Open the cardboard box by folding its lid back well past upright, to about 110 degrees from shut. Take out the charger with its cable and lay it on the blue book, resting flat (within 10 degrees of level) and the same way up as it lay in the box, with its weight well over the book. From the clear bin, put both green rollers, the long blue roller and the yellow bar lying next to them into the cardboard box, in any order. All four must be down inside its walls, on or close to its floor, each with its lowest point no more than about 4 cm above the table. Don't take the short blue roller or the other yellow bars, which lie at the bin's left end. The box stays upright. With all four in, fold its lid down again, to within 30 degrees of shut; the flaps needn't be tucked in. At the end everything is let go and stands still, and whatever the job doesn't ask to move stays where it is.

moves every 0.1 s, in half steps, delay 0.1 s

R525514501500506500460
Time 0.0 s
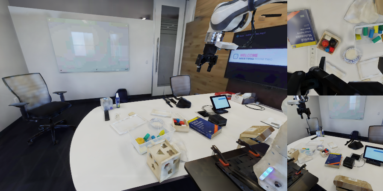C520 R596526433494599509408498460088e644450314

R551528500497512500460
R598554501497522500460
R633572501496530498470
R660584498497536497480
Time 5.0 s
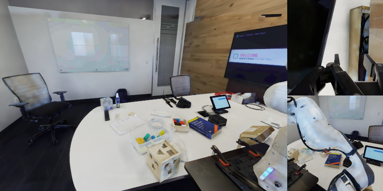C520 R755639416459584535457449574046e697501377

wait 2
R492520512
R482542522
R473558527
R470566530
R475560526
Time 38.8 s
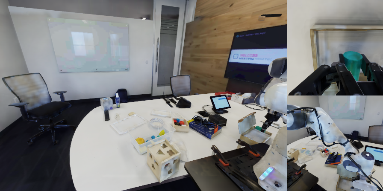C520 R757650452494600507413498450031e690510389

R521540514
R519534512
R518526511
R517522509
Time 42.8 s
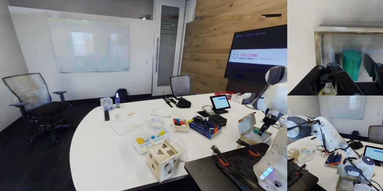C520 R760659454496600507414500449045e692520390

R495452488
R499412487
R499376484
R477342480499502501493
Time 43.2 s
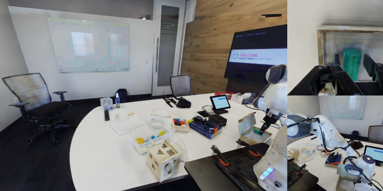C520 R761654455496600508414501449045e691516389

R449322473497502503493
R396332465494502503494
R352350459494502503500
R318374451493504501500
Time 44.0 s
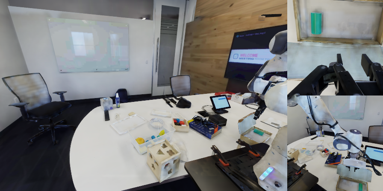C520 R731619454497600507415501447038e672480382

R310438445497506494500
R311458447499508496500
R313472451500508494500
R314484453500508494500
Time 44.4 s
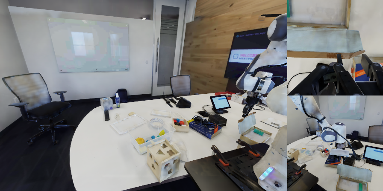C520 R703613451498600505415501447038e658468376

R317490456500506494500
R319492459500506494500
R322494464502506496500
R325494467502508496500
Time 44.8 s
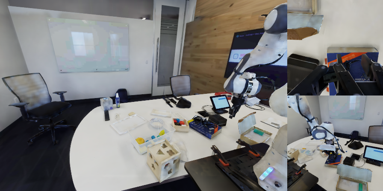C520 R674614447501600504415502447038e647463373

R326494469502508496500
R327494470502508496500
R329494472502508496500
R330496473502508496500
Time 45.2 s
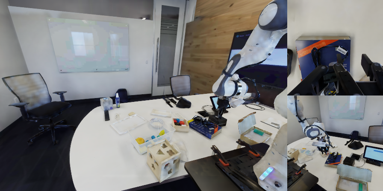C520 R646616443502600503415503447038e637461371

R333496476502508496500
R333498479502508496500
R334502481502508496500
R335506482500508494500
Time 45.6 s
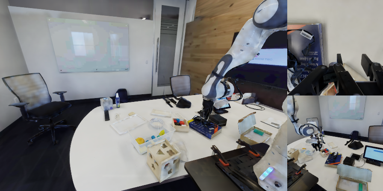C520 R618617440504600503415505447038e627461369

R335510488500508494500
R333514492497508494500
R330516495497508494500
R329518496496508493500
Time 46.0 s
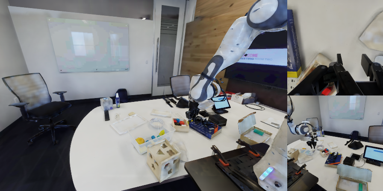C520 R591618436505600504415506447038e616463368

R327518497496508493500
R325520497498506491500
R323520498498506491500
R334534499498506491500
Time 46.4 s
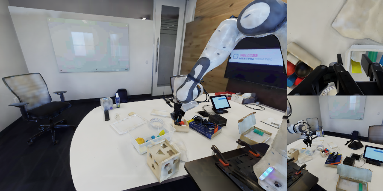C520 R564619434506600503415506447038e605468368

R344546501498508491500
R386570506499508493500
R422590509499508493500
R463594512499506496500
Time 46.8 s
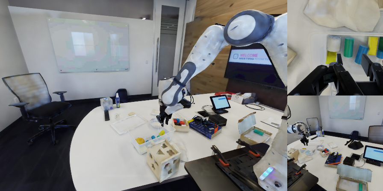C520 R542625431508600502415508447038e593477370

R485590513499506496500
R494572517500506497500
R495556515501508499500
R494540514501508501500
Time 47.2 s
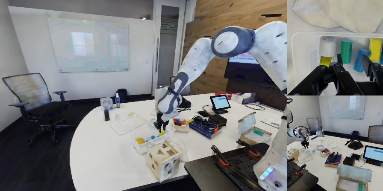C520 R540638432510599501416509447038e587486374

R495532513501506501500
R495524510501506501500
R497520508501506501500
R495512507501506501500
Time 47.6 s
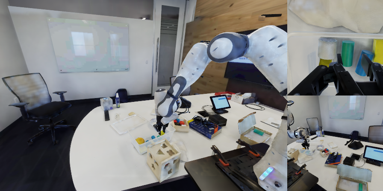C520 R540643432510599501415509448038e585490375

R495508507501506501500
R495502507501506501500
R495500507501506501500
R497500506501506501500
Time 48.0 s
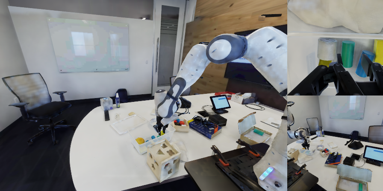C520 R539644433510599501415509448038e585491376

R497500506501506501500
R497500506500506500500
R497500506500506500500
R497500506500506500500
R498502504500506500500
R498502504500506500500
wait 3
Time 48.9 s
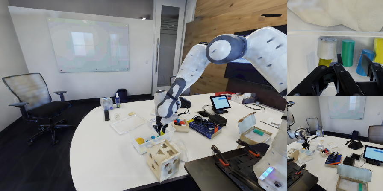C520 R539644433510599502415509448038e585492376

hold
hold
hold
hold
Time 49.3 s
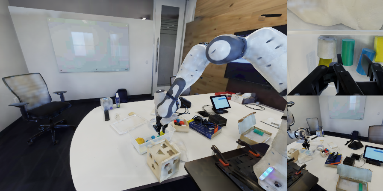C520 R539644434510599502414509450038e585492376

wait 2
R500526497502504496500
R499550496503506494500
R499566496506506492500
R497556500506504492500
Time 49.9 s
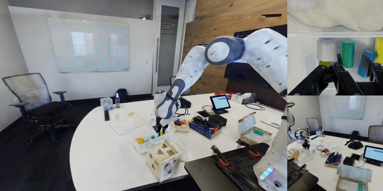C520 R539647433511599501413510452038e584494376

R498550507506500495500
R499540511506498497500
R502534517507498499500
R503530516507498499500
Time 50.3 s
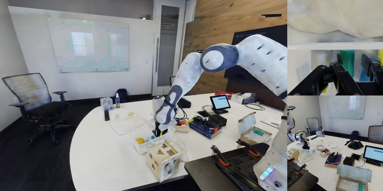C520 R539655431514599501413513453038e581500377

R503526516506498500500
R501524513506498500500
R501522513507498502500
R501522513507498502500
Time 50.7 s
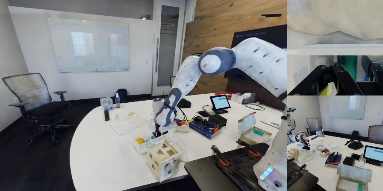C520 R540659432514599501413513453038e580503378

R502520514507498502500
R501514513
R501508513
R498504513
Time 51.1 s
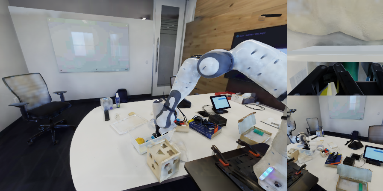C520 R540662432514599501413513453038e579505378

R499500511
R499500511
R499500511
R501500510
R501500510
R501500510
R501500510
R501500510
R502502509
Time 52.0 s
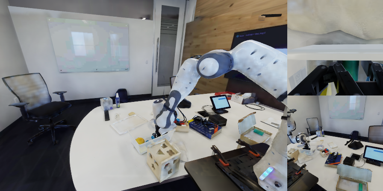C520 R540662433514599502413513453038e579506378

R501502504
hold
hold
hold
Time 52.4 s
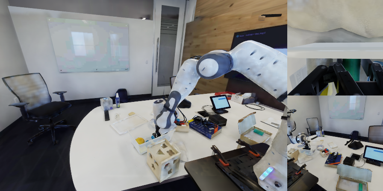C520 R540662433513599503413513453038e579506378

hold
hold
hold
hold
hold
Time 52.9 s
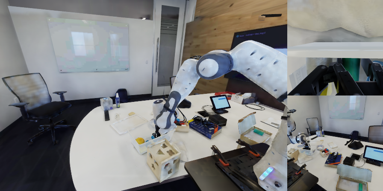C520 R540662433514599504413514453038e578506378

hold
hold
R503498500499500499462
R501498499499500499462
R501498499499500499465
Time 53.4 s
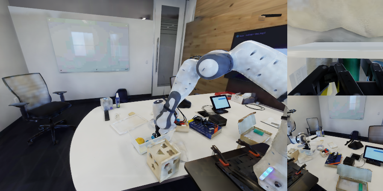C520 R540662434514599504413514453033e578506378

R501498499499500499471
R501498499499500499471
R501498499499500499471
hold
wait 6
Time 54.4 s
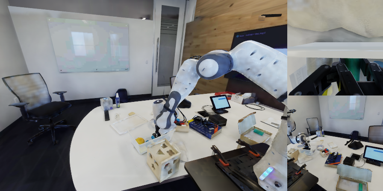C520 R540662434514599504413514453030e578506378

hold
R500474494
R500450492
R493408490
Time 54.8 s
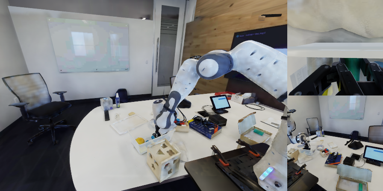C520 R540662433515599503413514453030e579505377

R486370488
R485330487
R487306485
R536312486
